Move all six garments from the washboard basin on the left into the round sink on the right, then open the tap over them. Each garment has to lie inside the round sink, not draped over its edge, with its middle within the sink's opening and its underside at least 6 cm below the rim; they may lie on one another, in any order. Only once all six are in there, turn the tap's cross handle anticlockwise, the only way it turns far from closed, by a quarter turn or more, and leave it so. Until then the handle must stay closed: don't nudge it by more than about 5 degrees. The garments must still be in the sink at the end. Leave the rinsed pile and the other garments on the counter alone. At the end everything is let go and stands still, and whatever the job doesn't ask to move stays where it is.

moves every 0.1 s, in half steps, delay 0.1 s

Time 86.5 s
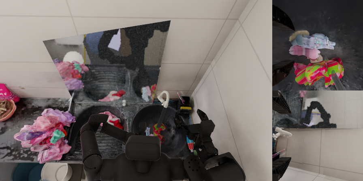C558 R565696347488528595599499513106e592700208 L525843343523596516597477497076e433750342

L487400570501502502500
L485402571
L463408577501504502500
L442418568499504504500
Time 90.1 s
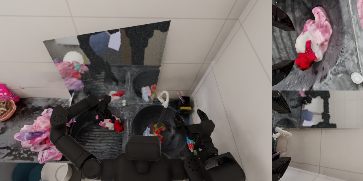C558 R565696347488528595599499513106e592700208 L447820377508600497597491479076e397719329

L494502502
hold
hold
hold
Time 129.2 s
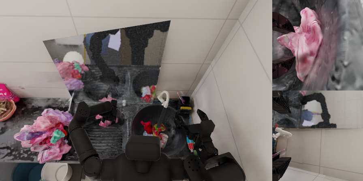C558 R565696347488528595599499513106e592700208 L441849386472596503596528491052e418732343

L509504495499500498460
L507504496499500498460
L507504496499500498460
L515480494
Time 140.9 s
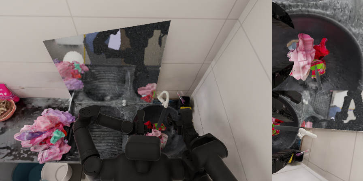C558 R559726353496562579598489514073e592667226 L517816355515597520599485498083e424734345

R492564517484502494500e513438582 L460452513e451450489
R486576516479500493500 L453442519501500496500e443442483
R490554509486500496500 L471458514
R493554510489500497500 L463468510498500494500
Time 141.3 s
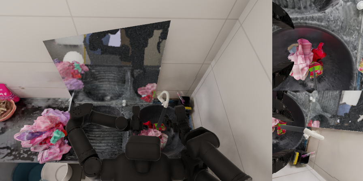C558 R558737356499569572598486514073e592656242 L509807357517597520599483498083e415726342

R491564519489500497500e515460604 L449466504495500489500
R491576521486500496500e520462629 L437460512497498488500
R488556510489500499500 L460470507498500492500
R493554510493500498500 L460474505498500492500
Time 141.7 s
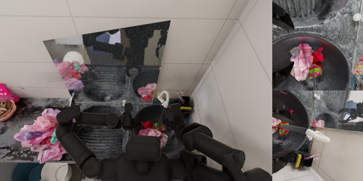C558 R557748361501573568598485515073e593649261 L499801358522596517597477499083e402721334

R494560524e509492614 L447472503495500491500
R494572524493500498500e513500634 L434468508497500488500
R493556510492500502500 L457476508500500492500
R495550518 L481490507
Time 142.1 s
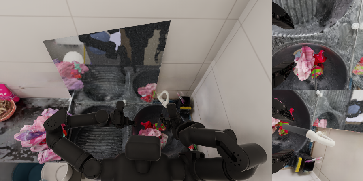C558 R555758366502574567598484515073e594647282 L489796358529595514596471499083e392719324

R498556532502500501500 L501496502
R501570535504500501500e492532633
R504554515e506532590
R507552519502498501500
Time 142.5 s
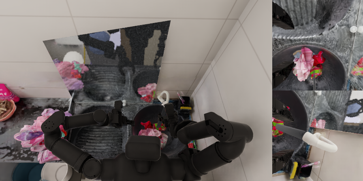C558 R554768372501572570597484516073e591651302 L487795359529595514596471499083e390718322

R503550541513494503500
R515568539513498501500
R514552519506500498500e513564577
R517550522512494497500e522576571
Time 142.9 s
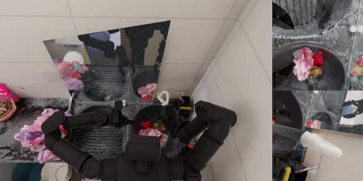C558 R554777380497565576597484518073e588661322 L488795359529595514596470499083e390718322

R511544547525486499500
R523550531513492496500
R522546527514488492500
R515534537524480491500e527578536
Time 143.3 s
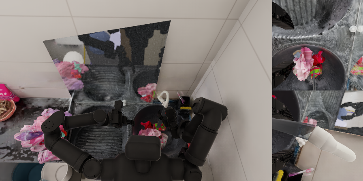C558 R555783387491554584595479524073e590677335 L488795359529595514596470499083e390718322

R524540535523478485500e534572524
R526530532520478484500
R516518518511488489500
R516514514511488487500
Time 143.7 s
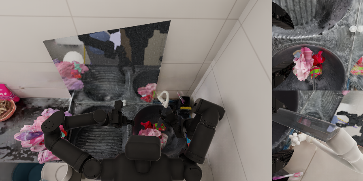C558 R559789394481541589588466534073e594689340 L488795359529595514596470499083e390718322

R510512514514478482500
R514512515510486485500
R513510511508486483500
R508510508509480479500e505500496 Le499512498
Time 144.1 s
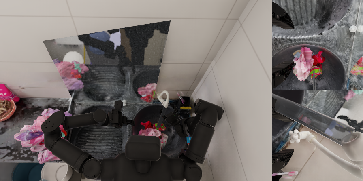C558 R560791396474536589578454542073e595691341 L488795359529595514596470499083e390719322

R510508507506486484500e509498495 Le499512498
R510502507506488486500
R508502506505484482500
R510504507505486480500
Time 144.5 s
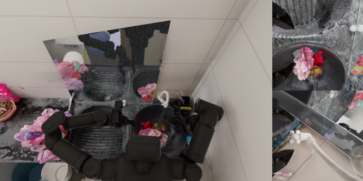C558 R561792397468537587566443548073e594691341 L488795359530594514595470499083e390719322

R510504506506484477500
R509504504506482476500e498484494
R509502504505486480500e506486490
R505496505504494493500
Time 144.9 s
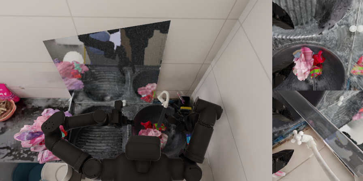C558 R563794397464539585551432553073e593689341 L488795359530595514595470499083e390720322

hold
hold
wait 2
R493506519502500501500
R486512531505498503500
